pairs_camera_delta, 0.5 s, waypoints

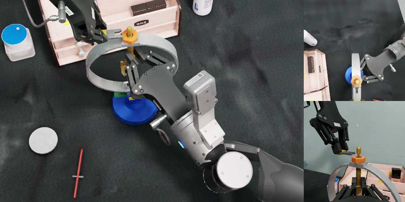R -32 -80 783, -61 -78 16, 78 -55 28, 10. L -81 -108 724, 36 36 86, 12 90 -43, 15. Camera 860, 0 -45 -89

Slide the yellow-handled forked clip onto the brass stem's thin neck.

R: position x=+1 y=+0 z=+1 rotation rx=-0.3 ry=+0.2 rz=+0.2 grip=-10 | L: position x=+6 y=+1 z=+2 rotation rx=-0.9 ry=+0.6 rz=-0.4 grip=-15
